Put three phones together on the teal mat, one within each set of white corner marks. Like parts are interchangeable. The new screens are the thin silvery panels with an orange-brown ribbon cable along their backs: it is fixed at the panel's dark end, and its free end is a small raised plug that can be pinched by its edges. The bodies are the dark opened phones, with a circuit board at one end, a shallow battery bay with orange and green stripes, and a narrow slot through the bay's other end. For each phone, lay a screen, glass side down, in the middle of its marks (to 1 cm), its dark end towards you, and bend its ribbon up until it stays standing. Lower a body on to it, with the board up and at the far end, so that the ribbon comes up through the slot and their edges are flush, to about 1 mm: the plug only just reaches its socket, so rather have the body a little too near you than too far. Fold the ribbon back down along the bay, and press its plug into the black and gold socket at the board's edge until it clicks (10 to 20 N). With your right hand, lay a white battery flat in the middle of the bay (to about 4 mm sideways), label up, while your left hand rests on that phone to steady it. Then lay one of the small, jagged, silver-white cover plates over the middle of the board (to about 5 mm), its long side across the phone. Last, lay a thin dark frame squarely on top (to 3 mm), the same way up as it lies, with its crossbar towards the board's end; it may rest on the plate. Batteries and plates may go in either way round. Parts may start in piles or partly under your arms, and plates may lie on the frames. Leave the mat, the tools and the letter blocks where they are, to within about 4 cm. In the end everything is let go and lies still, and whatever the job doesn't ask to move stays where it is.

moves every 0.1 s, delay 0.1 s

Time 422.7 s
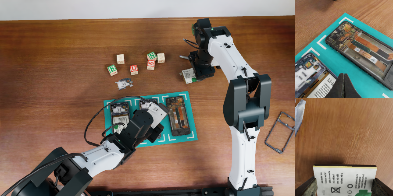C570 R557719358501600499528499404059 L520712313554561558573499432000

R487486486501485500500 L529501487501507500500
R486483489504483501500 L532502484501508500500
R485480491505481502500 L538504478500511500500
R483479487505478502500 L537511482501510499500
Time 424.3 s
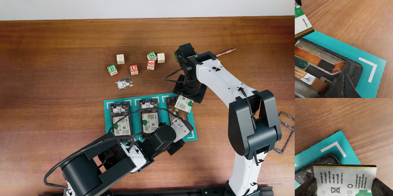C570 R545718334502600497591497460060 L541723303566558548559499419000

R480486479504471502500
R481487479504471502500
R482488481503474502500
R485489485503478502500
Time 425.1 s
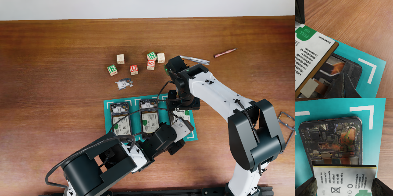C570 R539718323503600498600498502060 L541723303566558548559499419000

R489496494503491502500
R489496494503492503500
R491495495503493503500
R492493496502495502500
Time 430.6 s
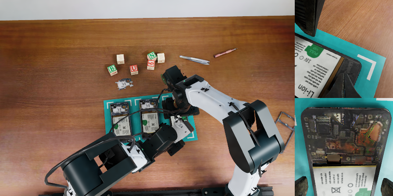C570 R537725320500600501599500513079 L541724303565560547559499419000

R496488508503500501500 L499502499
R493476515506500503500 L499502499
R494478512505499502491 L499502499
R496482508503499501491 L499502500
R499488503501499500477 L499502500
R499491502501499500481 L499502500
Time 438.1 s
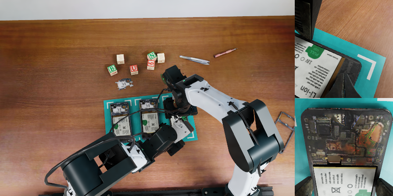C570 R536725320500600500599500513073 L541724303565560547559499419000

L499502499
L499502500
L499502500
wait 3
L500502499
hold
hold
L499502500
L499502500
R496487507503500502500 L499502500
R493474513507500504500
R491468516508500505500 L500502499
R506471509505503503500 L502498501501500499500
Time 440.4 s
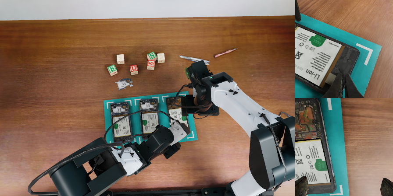C570 R553714318500600502600500500079 L537721300564562546559499419003

R537500493499507499500 L493474523501503502506
R546499491499509499500 L492472529500506504500
R547498492499509499505 L499461536503509501509
R546498492499509500505 L500459540504510500509
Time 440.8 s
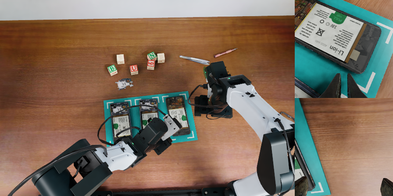C570 R565714317500600502600500491080 L526723303553575540560499420009

R546498491498509500500 L497462541504511501505
R531499492498505500500 L506463533507510497500
R531499492498505500500 L506464536508510498509
R535500490498506500500 L500469538505510501509
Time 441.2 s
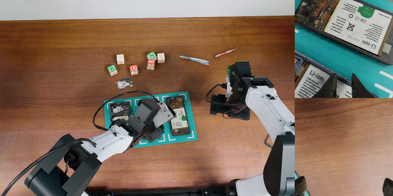C570 R577712316501600503598500482083 L519721310548582532556499417018

R545499489498509500500 L493471546504510504500
R531499490498506500500 L500474539506508500500
R531499493498505500500 L500476537506509501509
R535499496499506500500 L495477536504510503509
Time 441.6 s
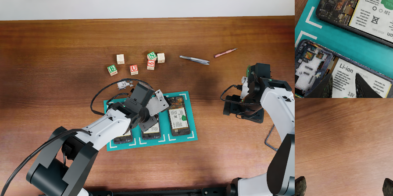C570 R589712314501600502597500474083 L513719317541588524552499415026

R545499498499508500500 L490477544504509505500
R534499500499506500500 L497476541507508501500
R534498500499505500500 L496477541506509502509
R538499496498506500500 L490480541504509505509
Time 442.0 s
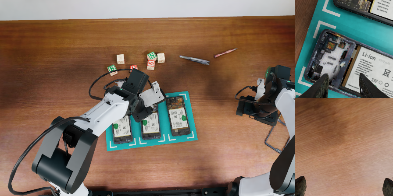C570 R600711313502600502594499466083 L506719322533593516548498412035

R546498494499509500500 L485480548504509507505
R534499496499506501500 L491481543507507504500
R533499496498506501505 L490482544508508505509
R537499496498506501505 L485483543505508507509
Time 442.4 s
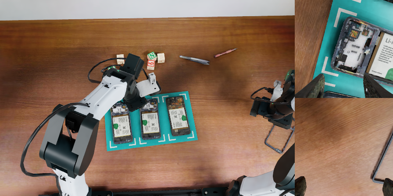C570 R610710311502600502591499459083 L500718329526596508543496410041

R545499495499509501500 L479484550505508509500
R533500496499506501500 L486485544507506506500
R532500496499506501500 L485486543507507507507
R533501496499506501500 L484486541506507508507
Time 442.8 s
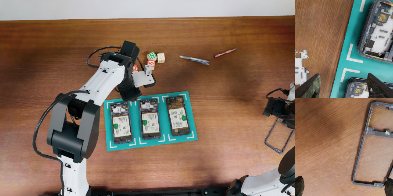C570 R622710309503600502588499452087 L493717336516599502539495408050

R537501496499507501500 L483488543506507508500
R532501496499506501500 L483489541506506507500
R523502497499504501500 L489489534507505504500
R517506497499504502500 L494493531508504502506
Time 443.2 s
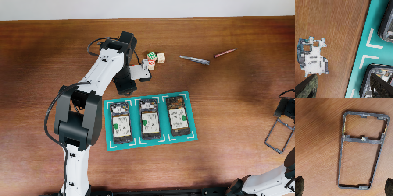C570 R632709308503600502584498446087 L487716342506600496534494406056

R514510497498503502500 L496495528507503502506
R513512497498503502500 L496498526507503501500
R512511498499503502500 L496498525507503501500
R513509499499503501500 L496497524507502501500
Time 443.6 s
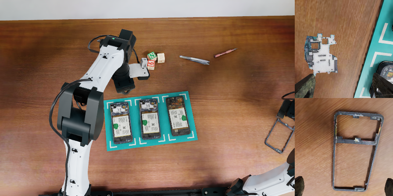C570 R634711307502600500583499445087 L484719345502600495531494405061

R514509499500503501500 L498496525507502500500
R514510499500503501500 L498496525507502500500
R514509499500503500500 L498496524507502500500
R510508500 L499493522507501500500
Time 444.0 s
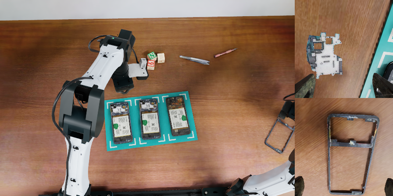C570 R636713307502600500583499444087 L483721346500600494530494405061

R508506500 L500491521507501499500
R507506499 L502490521508501499500
R507506499 L502490521508501498500
R507506499 L502490521508501498500
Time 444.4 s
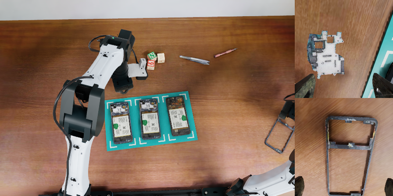C570 R636713307502600500582499443087 L483721347499600493530494405061

R507504500 L502490520507501498500
R505500501 L502492516506501498500
R503499501 L501495511504500499500
L501499505
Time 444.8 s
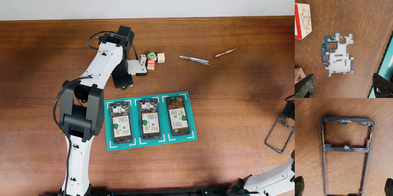C570 R638715306501600499582499442087 L483719350500600498529498404061

L501499503
hold
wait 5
L500507501
L500512502
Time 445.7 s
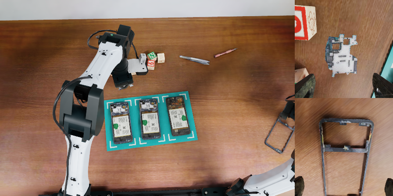C570 R638714306501600500582499442087 L483719352501600500529499404061

L499515500
L498516496498499501500
L497515494
L496515492497498501500
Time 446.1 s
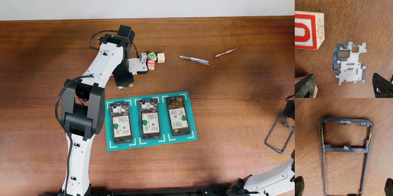C570 R638714306501600500582499442087 L484722354501600502529502404061

L496516491496498501500
L496517490496499501500
L496516490496499501500
L496513490496499501500
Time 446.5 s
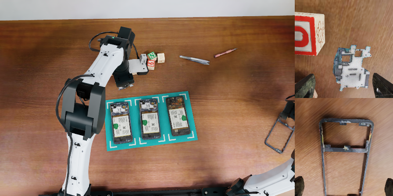C570 R638714306501600500582499442087 L484724355501600503529503404061

L496510490496499501500
L496508491496499501500
L496508491496499501500
L496508491496499501500
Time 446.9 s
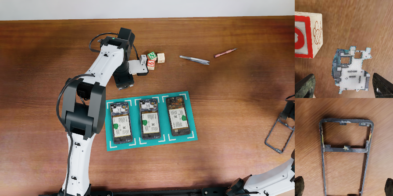C570 R638714306501600500582499442087 L483725354501600503530502404061

L497507491497499501500
L497506491497499500500
L498503494
hold
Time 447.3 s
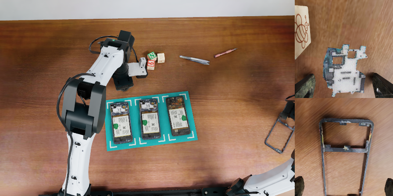C570 R638714306501600500582499442087 L483727352500600500530499405061

hold
hold
L500498500500499500478
L499498500500499500478
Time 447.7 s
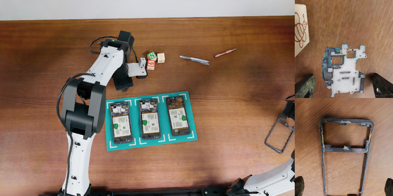C570 R638714306501600500582499442087 L482728352500600499530499405056

L500498500500499500489
L500498500500500500494
L500498500500500500494
L500499500500500500494
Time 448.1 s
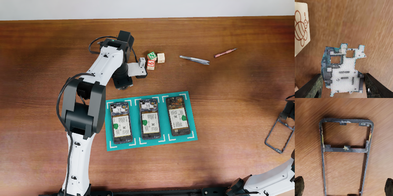C570 R638714306501600500582499442087 L482728352500600499531499405045

L503476510506500499504
L505453520512500497500
L516447513510501497500
L527444504508503498500
L530453498506504498500
L538472489503505499500
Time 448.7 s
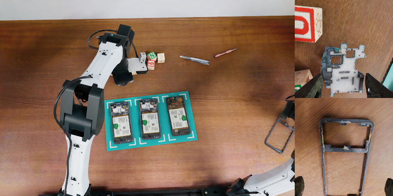C570 R638714306501600500582499442087 L484718352501600501531501405045

L540486483501505499500
L539492479499504500500
L530493482
L532495485500502500500
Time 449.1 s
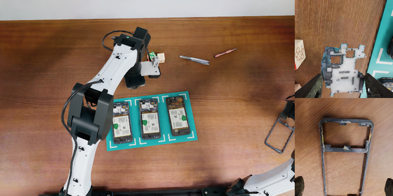C570 R638714306501600500582499442087 L494717348500600500526500403045

L537496487501502499500
L545497488502503499500
L536497492502503499500
L536496491502503499500
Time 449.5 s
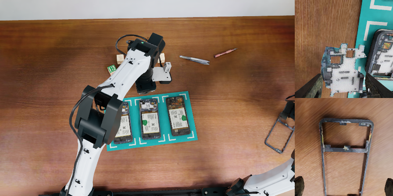C570 R638714306501600500582499442087 L506716342500600499523499403045

L537497489501503499500
L543497486501503499500
L535498489501503499500
L534498489501503499500
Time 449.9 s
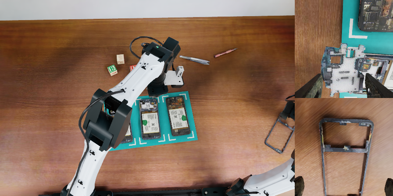C570 R638714306501600500582499442087 L514715339500600499521499402045

L532498490
L534499490501502499500
L534499488501503499500
L527499491
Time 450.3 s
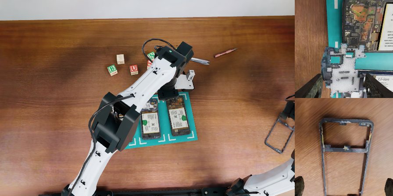C570 R638714306501600500582499442087 L523715335500600499518499402045

L521503494
L517506496
L515508496
L515508495501502500500
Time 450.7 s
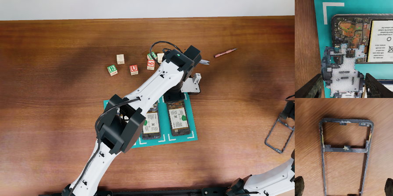C570 R638714306501600500582499442087 L528715333500600499517499402045

L516507495
L516508496501503499500
L515509496
L513508496
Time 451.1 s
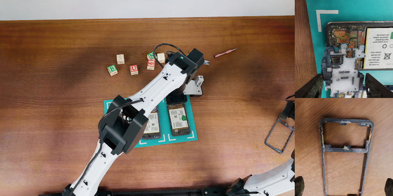C570 R638714306501600500582499442087 L530717331500600499517499401045

L511506497
L510504497
L509504497
L509504497
L509504497
L508503498
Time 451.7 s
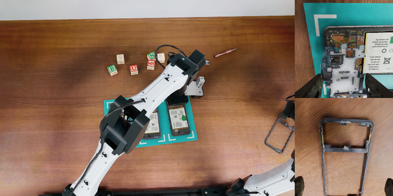C570 R638714306501600500582499442087 L532718331500600499516499401045

L505501500
L503498502
L502497503
L501498502
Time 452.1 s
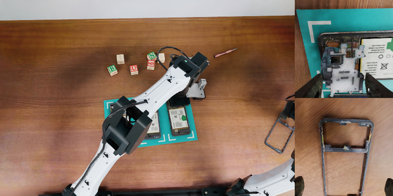C570 R638714306501600500582499442087 L533719330500600499515499401045

hold
hold
hold
L499503501
L498507502
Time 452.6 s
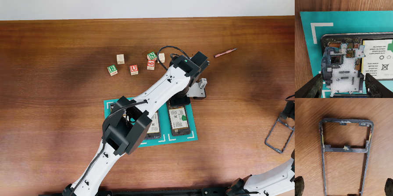C570 R638714306501600500582499442087 L534719331500600500515500401045

L497509502
L495512501499499501500
L493513499
L491515497498499502500
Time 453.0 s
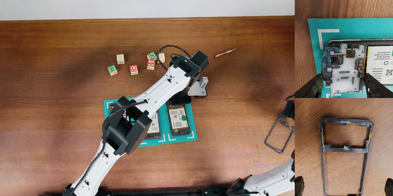C570 R638714306501600500582499442087 L535719332503600502515502401045

L491517496497499502500
L490514496497499503500
L492509497498499502500
L492508497
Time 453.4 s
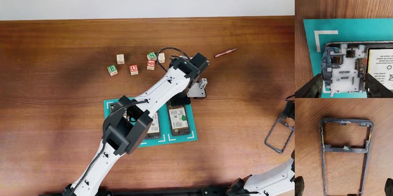C570 R638714306501600500582499442087 L535722332502600502515502401045

L492508497498499502500
L492506497498499502500
L492506497498499502500
L494504498
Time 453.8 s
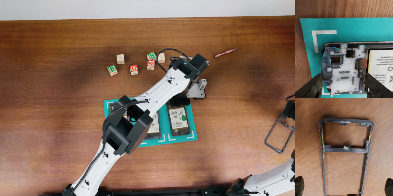C570 R638714306501600500582499442087 L535723332502600502515502401045

L496501499
L497500500
L497500500
L499499501
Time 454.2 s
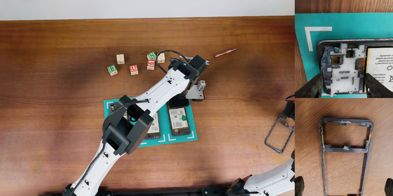C570 R638714306501600500582499442087 L534724331501600500515500401045

L500498501
L501498501
L501498501
L501498501
L501498501
L501498501
L501498501
L501498501
L501498501
L501498501
L501498501
L501498501
L501498501
L501498501
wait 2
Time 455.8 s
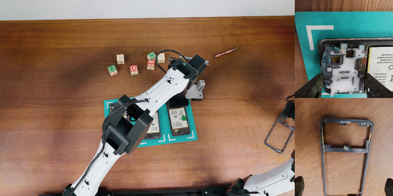C570 R638714306501600500582499442087 L533724331501600500515500401045

hold
hold
R501513500 L500500500500500500516
R501526500500501501500 L500500500500500500516
R498532496499501503500 L504486504502500498509
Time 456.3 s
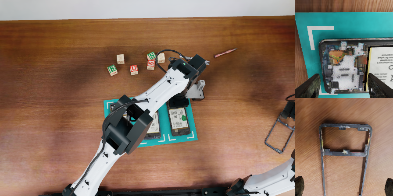C570 R640715308504600502582498442087 L534724331501600501515500401055

R492532490497501505500 L507472509505500495500
R492525490497501504500 L510466511506500494500
R492519492498500503500 L492470513503497497506
R492516492498500503500 L477472516501494499506
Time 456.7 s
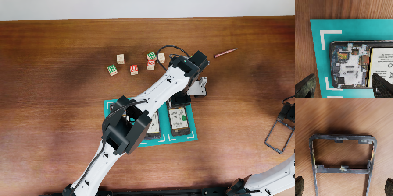C570 R640722308503600502581499441087 L535720333503600503515503401060

R492514492497500503500 L470478517500493500500
R492512492497500503500 L467483519500492500508
R492510492498500502500 L467486519500492500508
R493508493 L465488519500491500500
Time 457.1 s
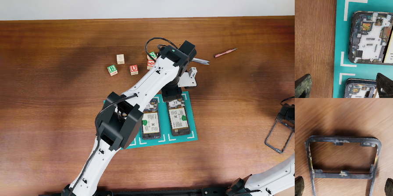C570 R640725308502600502581500441087 L526716338501600501523501403069

R492507492498500502500 L476488514501494500500
R493505493498500502500 L476492514500494500508
R493505493498500502500 L473494516499493500508
R495504495 L471498517499492501500
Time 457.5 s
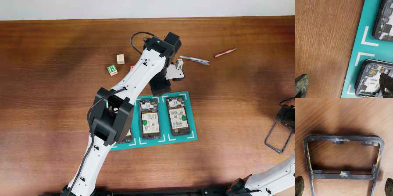C570 R640726307502600502581500441087 L514715344500600499534499406078

R497502497 L475503514498494501500
R498501498 L478505511498495501508
L483506508498496501508
L485505507498497501500
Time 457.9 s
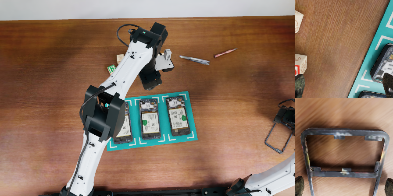C570 R639727306501600501581500441087 L505711349500600500542500409085

L487505506498497501500
L487506506498497501500
L489507505498498501500
L492508503497498501500
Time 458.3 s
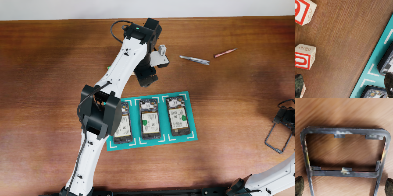C570 R638727306500600500581500441087 L502710352500600500545500411087

L493508503497499501500
L493508503498499501500
L492508503498498501500
L494508501
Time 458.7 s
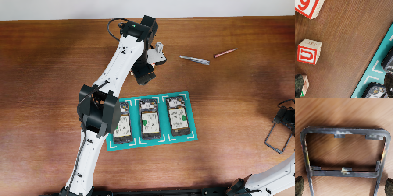C570 R638727306500600500581500441087 L499709353500600500547500412087

L496508500
L498510499
L499510498
L499510498
L499510498
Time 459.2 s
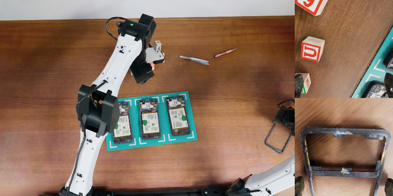C570 R638727306500600500581500441087 L498708354500600500548500412087

L499509499
L499506499
L500502500
hold
